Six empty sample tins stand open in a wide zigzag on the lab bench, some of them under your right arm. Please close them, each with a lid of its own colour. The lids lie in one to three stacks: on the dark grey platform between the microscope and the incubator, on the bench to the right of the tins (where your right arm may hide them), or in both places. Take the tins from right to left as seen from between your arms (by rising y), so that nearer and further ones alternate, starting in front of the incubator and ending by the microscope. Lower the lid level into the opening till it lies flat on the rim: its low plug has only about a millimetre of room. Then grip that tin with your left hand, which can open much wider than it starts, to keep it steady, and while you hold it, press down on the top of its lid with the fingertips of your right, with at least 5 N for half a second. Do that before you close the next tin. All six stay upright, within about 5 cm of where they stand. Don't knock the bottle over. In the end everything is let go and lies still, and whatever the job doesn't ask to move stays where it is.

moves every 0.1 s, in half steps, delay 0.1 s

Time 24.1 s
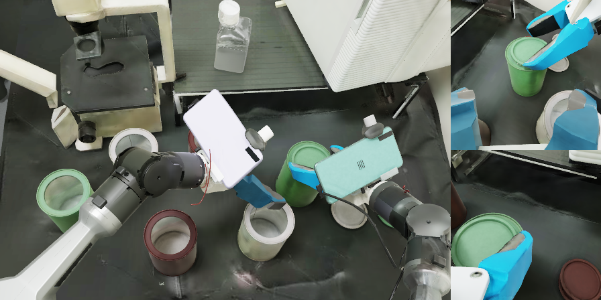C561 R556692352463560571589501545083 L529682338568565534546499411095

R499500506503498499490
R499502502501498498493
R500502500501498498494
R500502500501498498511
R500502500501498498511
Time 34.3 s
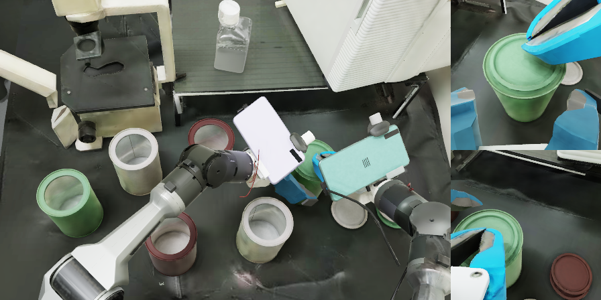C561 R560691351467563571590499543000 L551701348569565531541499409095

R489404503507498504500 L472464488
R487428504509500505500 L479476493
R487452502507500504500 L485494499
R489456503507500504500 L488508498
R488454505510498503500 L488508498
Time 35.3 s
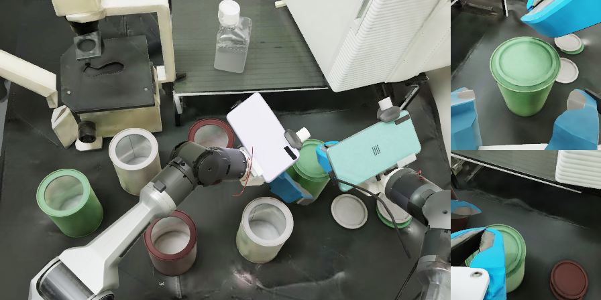C561 R559680351465562571590500544000 L547696346569566531541499409095

L481430493
R519500490500512500500 L465436480502496496500
R536502478500522500500 L450454465503494495500
R550506469500530500500 L439470452502492496500
R544512480498524499500 L461482471505494496500
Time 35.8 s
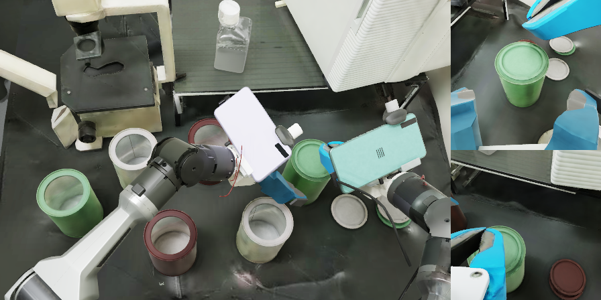C561 R561677349469560574592500539000 L539686340568566531543499410095

R549516480498524499540 L468484465504492493500
R552518478498528499540 L467488456505492494500
R559520472499532497540 L461488441504492493500
R547518479499524497540 L476486456504494493500
R549520480499526497540 L473486457506492492500
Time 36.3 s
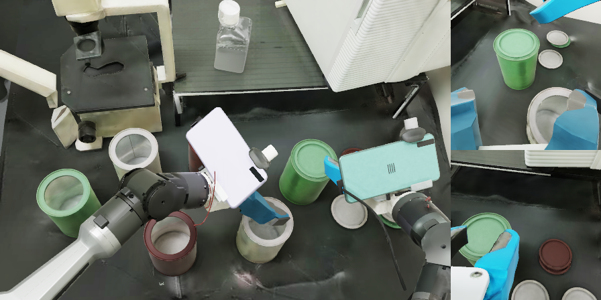C561 R569678344482560578597501523054 L529685330568565535547499412095

R551522479500528500531 L467488451506492492500
R559526474500532500514 L459490440505492494500
R549522480499526497500 L472490458505494494500
R546528481499526497500 L470488457505492494500
R550536478499528497500 L464488452505492494500
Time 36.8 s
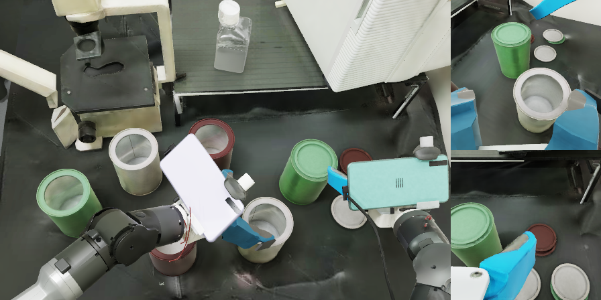C561 R576681340494560580600501507093 L522683319568562539551499414095

R551544475501532498500 L456490441505492494500
R539534482499524497500 L472490458505494496500
R534548486500522496500 L472490458505494494500
R532562490502522496500 L467492451505494494500
R533580488502526496500 L457492439504494493500
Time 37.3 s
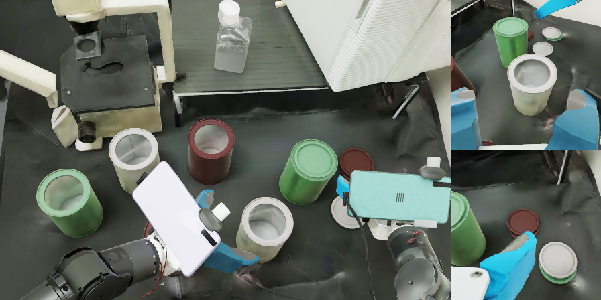C561 R583689335509560579599501488093 L512682307567559544555500417095

R526560493502518496500 L470490457503496495500
R519556499503512495500 L488492480503496495500
R512562504503504495500 L500496496
R506572505505504496500 L504498500
R504562505 L508494502
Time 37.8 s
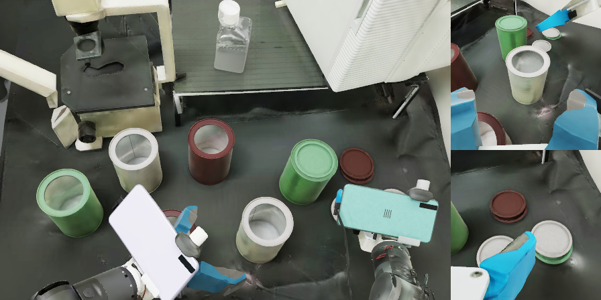C561 R587703333519560578597501476093 L506681300567557547558499419095

R503554506 L508492502
R503548508 L508494502
R501544507 L508494502
R499538506 L506496501
R498532504
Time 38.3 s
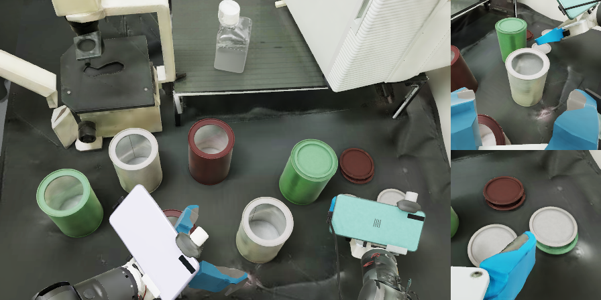C561 R588714333520560577597501474093 L507680300568556547558499419095

R498528504
R498526504
R498524504499496497500
R496524503499494497500
R496524503499494497500
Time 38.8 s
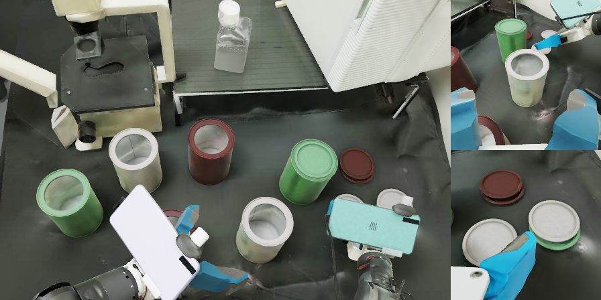C561 R588719333520560577596501474093 L507680300568556548558499418095

R495520502499496497500
R497514501
R497508501
R497508501
R497508501500496496500
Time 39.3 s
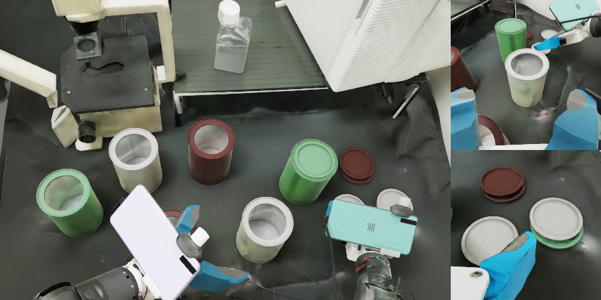C561 R588720333520560577597501474093 L508680300568556548558499418095

R497508501500496496500
R496506500
R496504500
hold
hold
